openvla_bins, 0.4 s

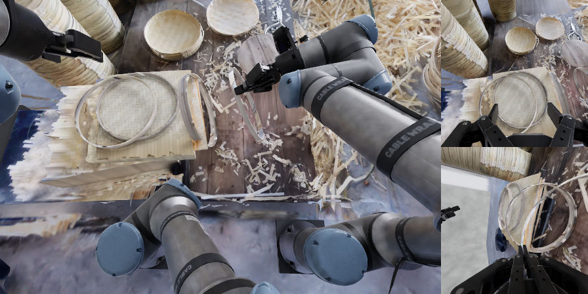R 53 -159 570, -88 33 34, 40 11 91, 4. L -287 -183 418, 5 -15 99, 100 2 -5, 87. Camera 821, -2 -34 -94

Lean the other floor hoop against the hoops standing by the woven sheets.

85 123 134 115 126 147 0 128 128 128 128 128 128 254
